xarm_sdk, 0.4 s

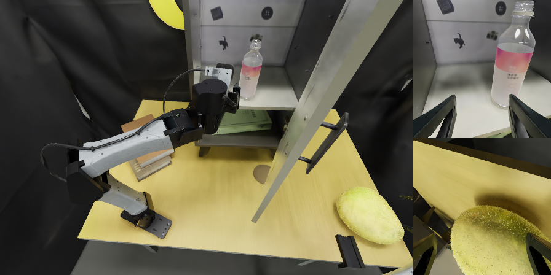R 382 -539 95, 36 61 -70, -78 -22 -59, 97. L 366 151 430, 99 10 -7, 10 -99 6, 60. Camera -111 1 781, 58 26 -77, 41 -91 0
right.set_servo_cartesian([382.1, -538.7, 94.6, -140.0, 23.4, -55.6])
right.set_gripper_position(843)
left.set_servo_cartesian([366.5, 150.6, 430.4, 137.0, -84.7, 48.8])
left.set_gripper_position(517)

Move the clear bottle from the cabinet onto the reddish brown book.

right.set_servo_cartesian([382.1, -538.8, 94.6, -139.9, 23.3, -55.5])
right.set_gripper_position(849)
left.set_servo_cartesian([390.3, 123.6, 519.0, 3.4, -84.1, 168.6])
left.set_gripper_position(524)
